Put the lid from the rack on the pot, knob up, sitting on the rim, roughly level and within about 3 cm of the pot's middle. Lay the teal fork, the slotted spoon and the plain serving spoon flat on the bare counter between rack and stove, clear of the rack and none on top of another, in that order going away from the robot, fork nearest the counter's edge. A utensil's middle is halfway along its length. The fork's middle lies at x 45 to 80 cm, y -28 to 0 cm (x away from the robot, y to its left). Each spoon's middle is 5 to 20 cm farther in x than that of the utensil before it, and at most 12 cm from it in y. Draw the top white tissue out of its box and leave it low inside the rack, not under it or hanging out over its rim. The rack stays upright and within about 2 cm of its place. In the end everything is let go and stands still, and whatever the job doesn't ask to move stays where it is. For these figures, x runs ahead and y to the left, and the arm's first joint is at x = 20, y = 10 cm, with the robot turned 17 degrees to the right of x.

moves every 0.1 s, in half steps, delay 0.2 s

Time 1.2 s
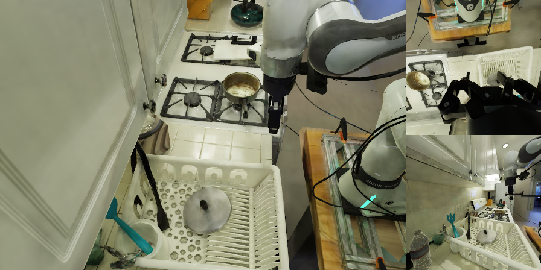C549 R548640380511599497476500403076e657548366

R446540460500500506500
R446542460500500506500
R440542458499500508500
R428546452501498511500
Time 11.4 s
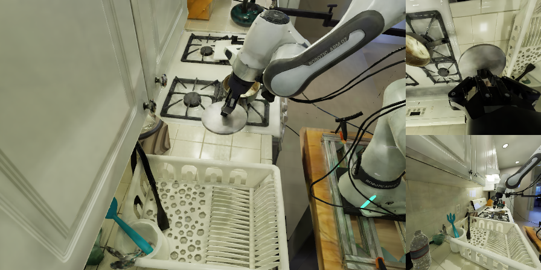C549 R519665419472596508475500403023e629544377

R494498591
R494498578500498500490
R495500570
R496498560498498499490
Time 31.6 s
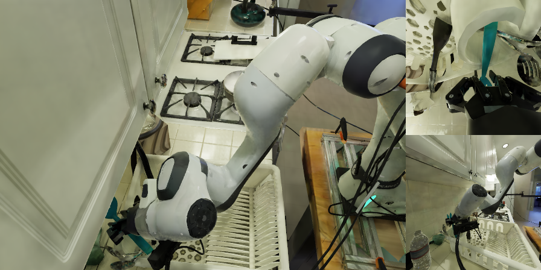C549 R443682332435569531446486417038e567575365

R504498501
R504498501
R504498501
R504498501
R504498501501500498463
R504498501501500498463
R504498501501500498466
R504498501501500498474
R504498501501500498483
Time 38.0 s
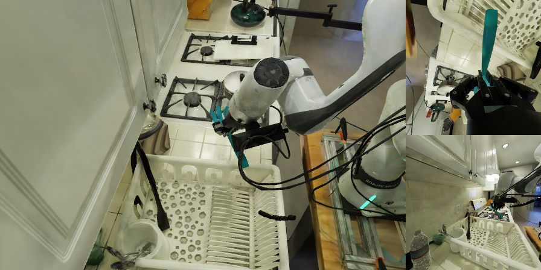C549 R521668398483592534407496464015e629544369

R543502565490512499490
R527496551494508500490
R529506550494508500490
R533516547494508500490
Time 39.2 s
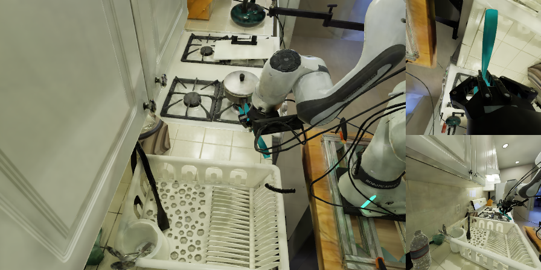C549 R545683415494596526402500479015e630544372

R492596516
R483590513
R474576514
R466564518
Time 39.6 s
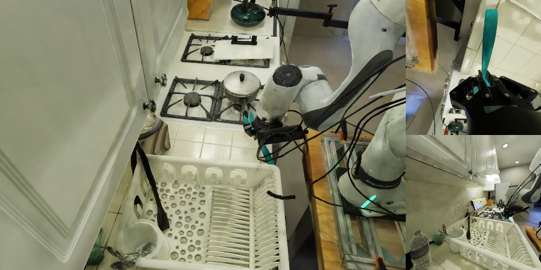C549 R550695415496597525402501480015e621545377

R463552521
R465546522
R467540523
R468536521
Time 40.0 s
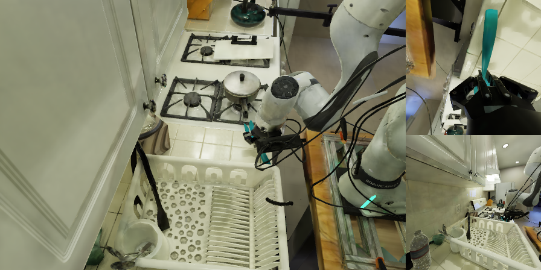C549 R551704414497597525402502481015e612547383

R468526521
R469526521
R470526519
R470528519
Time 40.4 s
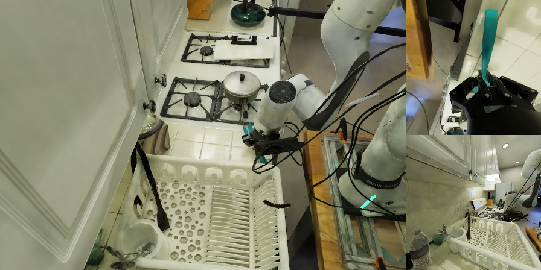C549 R551707415497597525402502481015e607549386

R471526517
R471520517
R471516517
R471512517
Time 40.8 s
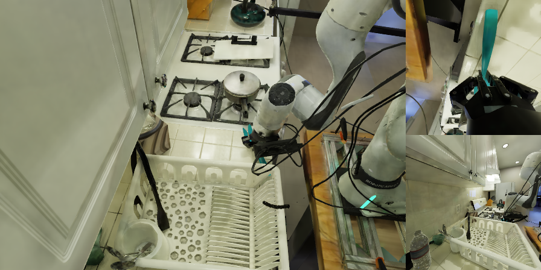C549 R550710415497597525402502481015e605550388

R471510517
R471510516
R476510513
R482510509
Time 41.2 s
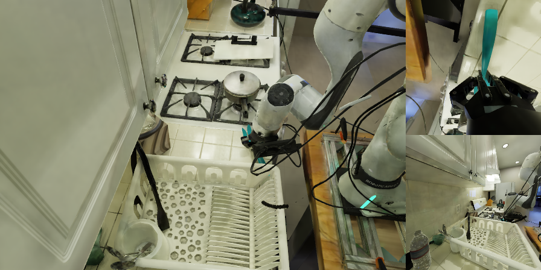C549 R549710416497597525402501481015e603551389

R490506503
R496502499
hold
R503496499
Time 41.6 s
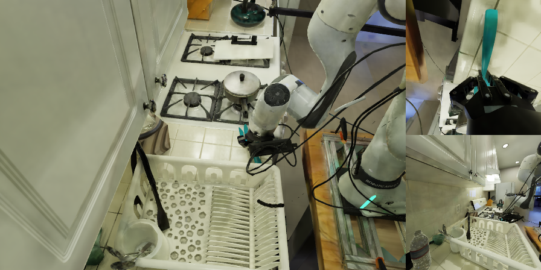C549 R547712417496597525402500482015e601552390

R503494499
R504494499
R504494499
R504494499
R504494499
R503494499
R503494499
R504494499502500501518
R504496499500500500518
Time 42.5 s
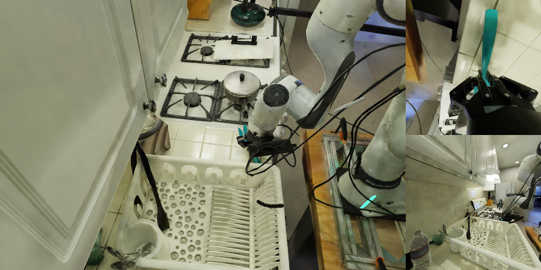C549 R546712417496597525402500482015e600552390

R504498499500500500518
R503498499500502500510
hold
hold
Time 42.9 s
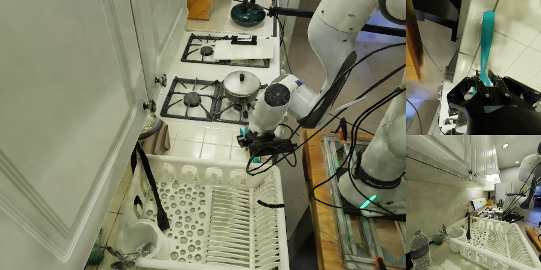C549 R547711417495597525402500482032e601552390

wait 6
R500462500
R500424500
R491382490504488499500
R489354482510478501500
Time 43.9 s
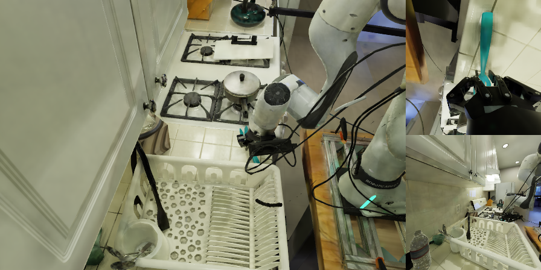C549 R546710417496597524401500484033e603551389

R485340470513468500500
R485338459515464499500
R474352445515460499495
R464368433513458498495
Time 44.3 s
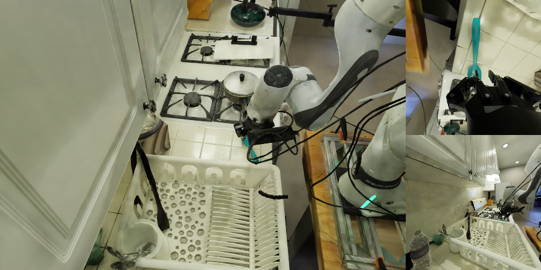C549 R541692415493596525403498477033e618545378

R459400429511462499500
R455428428510464497500
R451448433508466496500
R445462433508468494500
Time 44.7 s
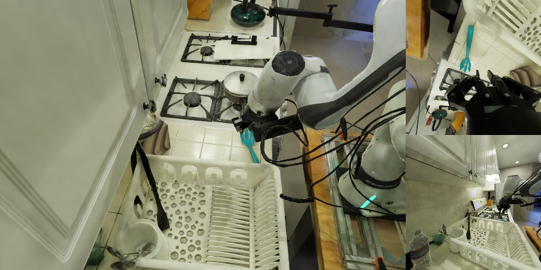C549 R535674405486595529408498461028e636544369

R437466432506468494500
R431470430506470494500
R444478447506476494500
R442484446506476494500
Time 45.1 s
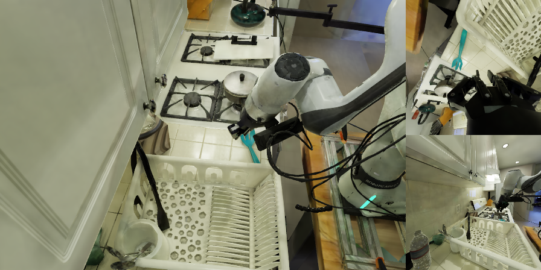C549 R529668396481594529414499449028e639544368

R438488441506474494500
R430488432508470494500
R441492444506476494500
R440492441508476494500
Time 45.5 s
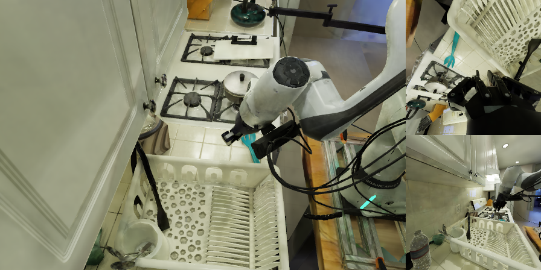C549 R522664386477593529421499439028e637544368

R438492439510474495500
R432492428514470496500
R441494444512476496500
R440496439513476498500
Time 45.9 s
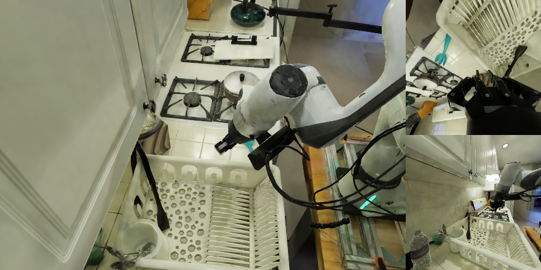C549 R515662376473592528428500431028e634544367

R437498436515474499500
R431496424516472501500
R442500436515480501500
R441502431514480503500
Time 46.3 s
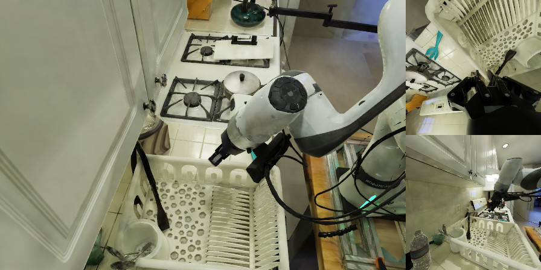C549 R509660367468590530437503423028e629544367

R440502429516478503500
R435502419518474504500
R443504432514480503500
R440504427515480505500
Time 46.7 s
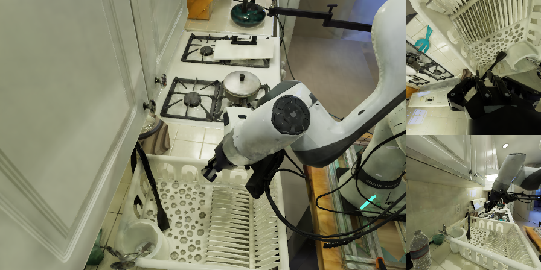C549 R503659357463587531446507416028e624544366

R437504424515478505500
R432502413516476508500
R442504427513482505500
R441506425515480505500
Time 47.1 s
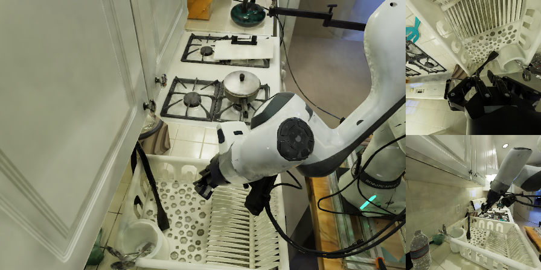C549 R498659347456584532455511411028e619545365

R436506421516478508500
R431504411518474508500
R442508429513482506500
R439510426514480507500
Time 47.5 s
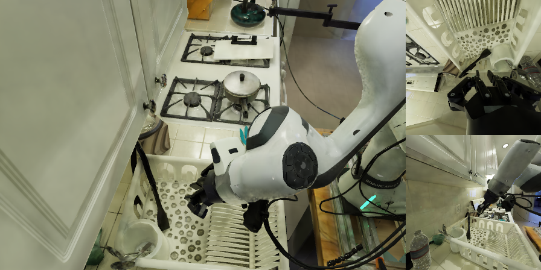C549 R492658337450580533465516408028e613546364

R435514423518476510500
R435514423517476512500
R432522413520472515500
R427528410521470518500
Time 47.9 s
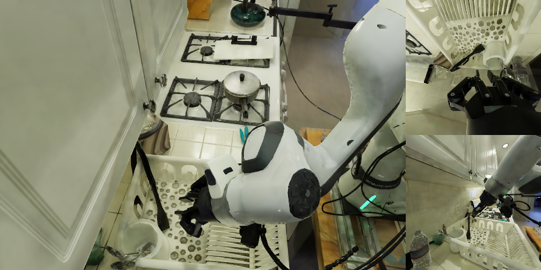C549 R486658328442575533475522406028e606548363

R436526427518476515500
R435534425520474515500
R429536423523470520500
R441530438518478517500
